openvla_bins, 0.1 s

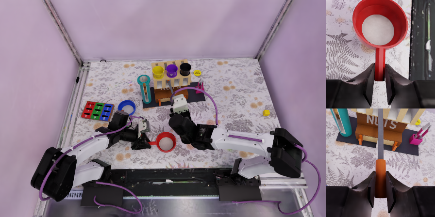R 72 17 890, -16 -62 76, 95 -30 -4, 18. L -67 169 936, 88 24 40, 11 72 -69, 17. Camera 967, -2 -50 -86

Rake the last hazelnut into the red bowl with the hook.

128 128 128 128 128 128 0 129 119 130 128 123 120 0
